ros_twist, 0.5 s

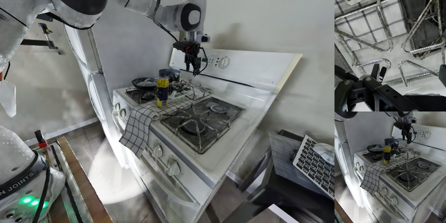R 792 -82 137, 18 2 -98, 51 85 11, 85. Camera 136 -408 282, 67 52 -53, 63 -78 4

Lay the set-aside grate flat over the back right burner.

twist: {linear: {x: 0.017, y: -0.037, z: -0.087}, angular: {x: 0.03, y: 0.01, z: -0.09}}
gripper: {position: 0.087}
